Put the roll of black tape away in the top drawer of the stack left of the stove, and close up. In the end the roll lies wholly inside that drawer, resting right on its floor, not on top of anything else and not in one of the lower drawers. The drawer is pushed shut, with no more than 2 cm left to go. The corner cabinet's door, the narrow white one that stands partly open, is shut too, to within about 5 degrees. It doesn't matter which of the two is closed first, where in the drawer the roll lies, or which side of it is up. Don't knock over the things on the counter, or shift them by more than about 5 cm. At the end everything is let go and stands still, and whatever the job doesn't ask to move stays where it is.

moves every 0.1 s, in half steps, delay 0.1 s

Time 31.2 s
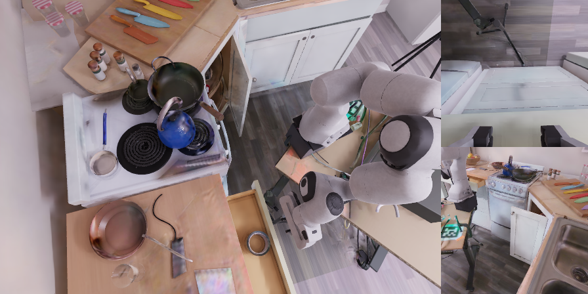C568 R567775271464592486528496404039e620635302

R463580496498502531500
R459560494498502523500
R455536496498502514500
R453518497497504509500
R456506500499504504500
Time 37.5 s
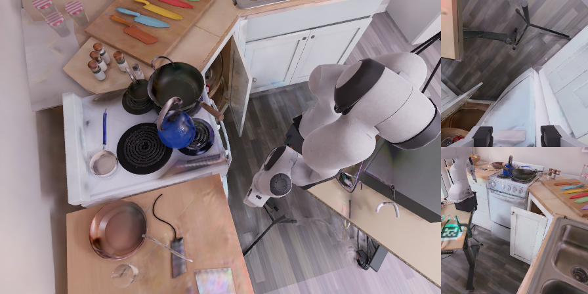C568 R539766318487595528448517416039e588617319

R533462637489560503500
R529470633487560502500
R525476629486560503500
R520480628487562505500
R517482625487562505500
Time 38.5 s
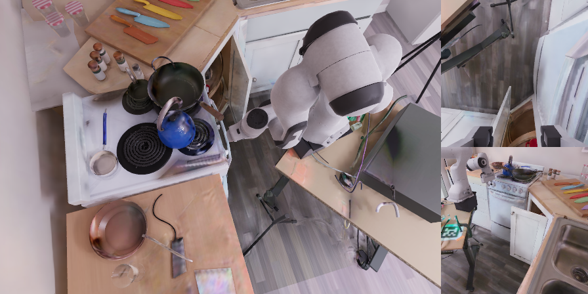C568 R534761373501596529405510471039e566612340

R536494596488558510500
R542496593488558510500
R547500590485558510500
R550502590485556510500
R554502586483556512500
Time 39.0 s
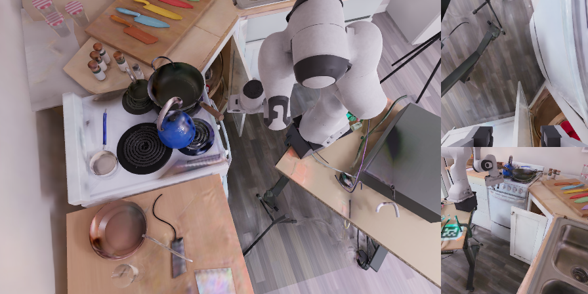C568 R537762398507597524400505506039e557612360

R553502584485556513500
R553504582485556513500
R551504580485556513500
R550506579483556512500
R547506582485556510500
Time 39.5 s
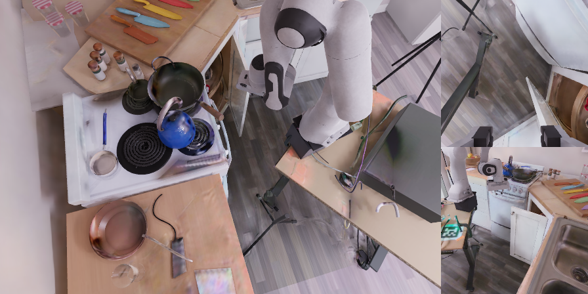C568 R548764421509599514408503539039e557613387

R541510585485556510500
R536514585486556509500
R522524588486556512500
R512534590488556513500e591532623
R496550589488554516500e587552624
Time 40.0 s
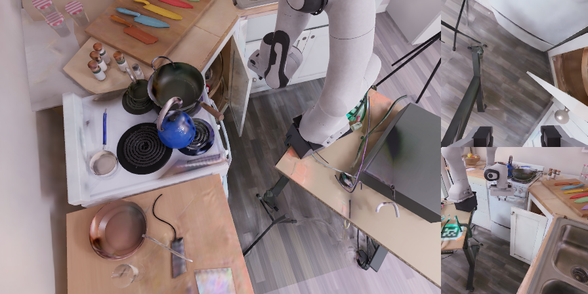C568 R558767443506600504427502568039e571615413

R486564594486554517500
R471576590487550520500
R455580584488544522500
R445580571490538523500
R439578563490536523500
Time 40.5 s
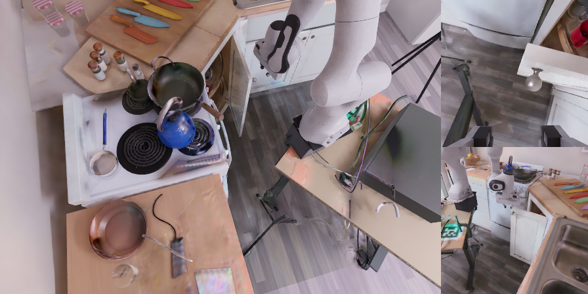C568 R560777464495600498451499587039e588626434

R437570556490534523500
R438564555488534522500
R441556552488532519500
R442552550488530519500
R450534530491522513500
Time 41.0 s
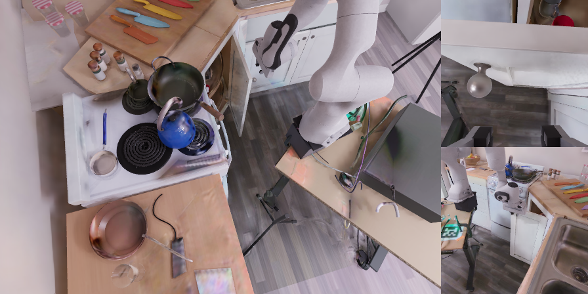C568 R555789478482598496468498595039e598642446

R456518509493514510500
R463502490495508506500
R465492481496504504500
R467486480494504503500
R468486481
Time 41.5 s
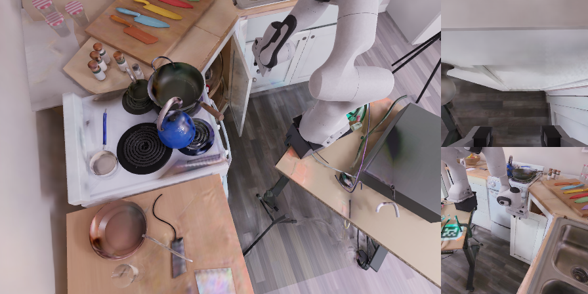C568 R552794483478597495474499597039e602649450

R474486481
R485490484
R498492487
R505494491
R507494496
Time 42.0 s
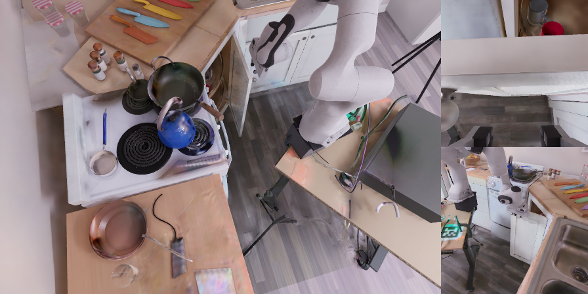C568 R548793480476597493476501597039e602649449

R506492500
R504492501
R504494501
R504496501
hold
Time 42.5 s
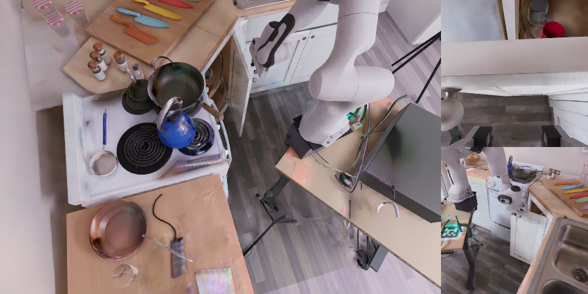C568 R548792480476597493476501597039e601648449

hold
hold
hold
hold
hold
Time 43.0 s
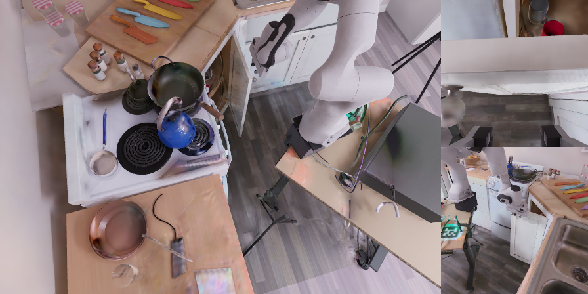C568 R549792480477597493476501597039e601648449

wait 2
R489502500500498503500
R479502497500494503500
R464504494500494506500
R453504492500494508500
R450504492499498510500
R452508493498504511500
